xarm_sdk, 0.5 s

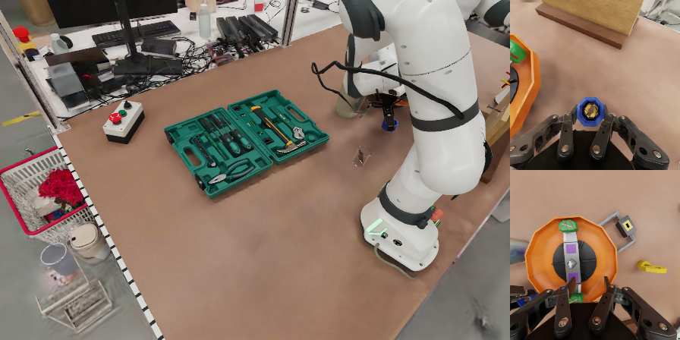R 330 -121 161, 7 -1 -100, -10 -100 0, 62. L 246 137 46, -39 -30 -87, -62 78 1, 55. Camera -51 1145 757, 46 -46 -76, -63 -77 8
right.set_servo_cartesian([330.2, -120.8, 160.8, 180.0, -4.2, -5.5])
right.set_gripper_position(597)
left.set_servo_cartesian([246.3, 137.2, 46.2, 179.5, -29.2, -141.4])
left.set_gripper_position(528)

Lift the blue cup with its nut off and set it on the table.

right.set_servo_cartesian([336.7, -87.2, 143.7, 179.9, -11.1, -5.9])
right.set_gripper_position(602)
left.set_servo_cartesian([248.7, 134.7, 30.1, 179.7, -28.8, -141.7])
left.set_gripper_position(139)
